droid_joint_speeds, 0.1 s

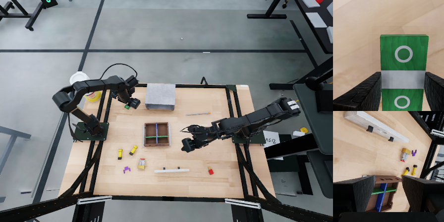R joints 17 83 56 -20 -4 84, -124 -83 169, -27 64 -72, -29 65 70, 42. L joints 46 90 55 -53 0 -17, 182 279 61, 0 0 -100, -47 -89 0, 33. Camera -243 14 920, 40 1 -92, 2 -100 0

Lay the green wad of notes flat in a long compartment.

[0.00, 0.00, 0.00, 0.00, 0.00, 0.00, 0.47, -0.64, 0.07, 0.06, 0.00, -0.02, -1.04, 1.00]
